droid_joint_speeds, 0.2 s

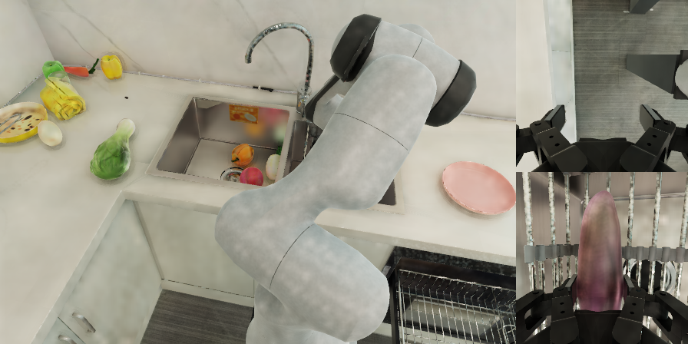R joints -118 51 20 -108 8 157 -69, -42 -866 159, 31 -9 -95, -95 -4 -31, 48. L joints 0 -40 0 -153 -1 112 44, 329 249 542, -1 -1 -100, -100 -2 1, 85. Camera 4 -4 1006, 13 -67 -73, -98 -20 1

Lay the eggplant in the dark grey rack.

[0.00, 0.00, 0.00, 0.00, 0.00, 0.00, 0.01, 0.28, 0.00, 0.00, 0.00, 0.00, 0.00, 0.00, 0.00, 0.00]
